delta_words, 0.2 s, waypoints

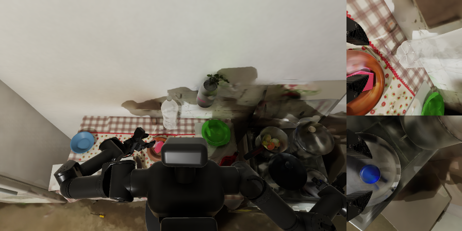R 863 1275 240, 39 84 38, 70 0 -72, 60. L -161 1279 534, 50 69 52, 72 0 -69, 55. Camera 1399, -1 87 49, 100 1 0

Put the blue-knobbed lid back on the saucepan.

R right 3 down 7 away 4 tipaway 0 open 1 L right 0 tipaway 0 open 1
